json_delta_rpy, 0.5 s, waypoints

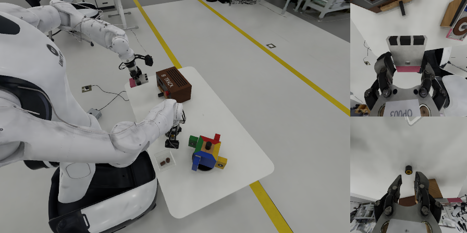R 471 -70 41, 6 9 -99, -87 50 -1, 34. L 390 275 201, 20 -3 -98, -15 -99 0, 73. Camera 281 -559 865, 24 57 -78, 92 -39 0

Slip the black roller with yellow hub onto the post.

{"right": {"position": {"x": -0.2, "y": 0.4, "z": -20.5}, "rotation": {"roll": -0.1, "pitch": 0.1, "yaw": -0.1}}, "left": {"rotation": {"roll": 0.1, "pitch": 0.0, "yaw": 0.0}, "grip": 0.55}}
